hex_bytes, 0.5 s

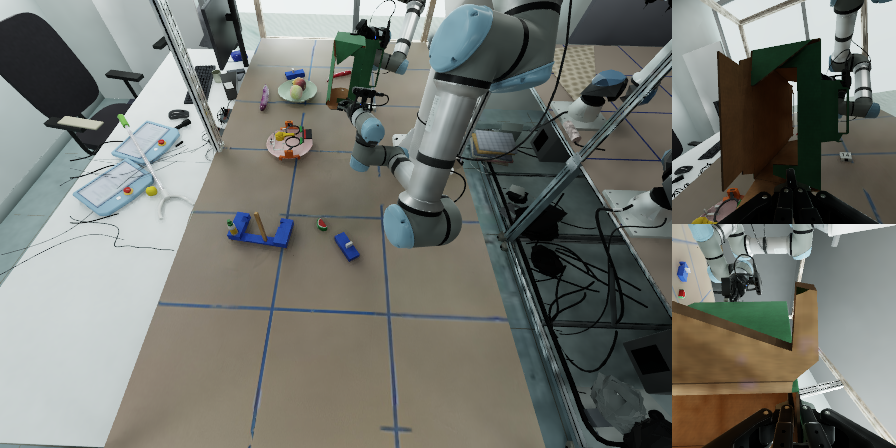R 81 597 1424, -57 -33 -76, 14 -94 30, 4. L 54 702 1091, -25 22 94, 95 22 20, 0. Camera 996, 1 83 57, 100 -1 0

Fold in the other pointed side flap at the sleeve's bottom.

800800800800800800FFD6B5807804800800800FF0
